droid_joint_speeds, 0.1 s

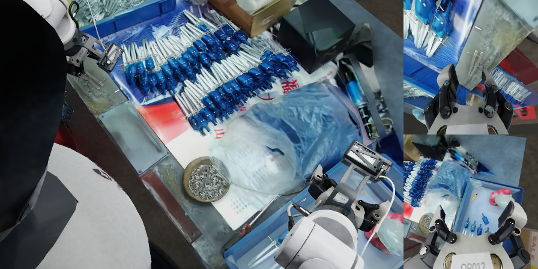R joints -77 -37 79 -134 -46 34 72, 458 -244 220, 80 12 -58, 13 -99 -3, 126. L joints 104 -24 -90 -105 53 -55 -55, 347 443 47, 22 -6 -97, -93 -33 -19, 55. Camera 70 -240 949, 34 33 -88, 70 -72 0

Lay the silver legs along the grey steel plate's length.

[0.00, 0.00, 0.00, 0.00, 0.00, 0.00, 0.00, 0.00, -0.45, 0.28, 0.62, 0.08, 0.06, -0.02, 0.18, 0.61]
